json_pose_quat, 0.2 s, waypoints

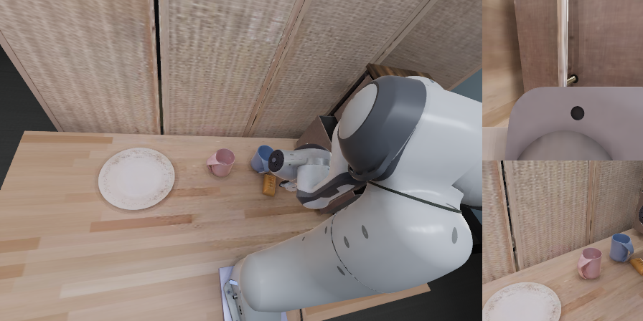R 303 -302 145, 1 -86 -51, 0 -51 86, 10. Camera -1 251 804, 49 -30 -82, -16 -95 26
{"arm": {"position": [0.303, -0.302, 0.145], "rotation": [0.496, 0.868, 0.000, 0.003], "gripper": 0.010}}

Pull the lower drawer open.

{"arm": {"position": [0.302, -0.265, 0.144], "rotation": [0.493, 0.870, 0.002, 0.001], "gripper": 0.003}}
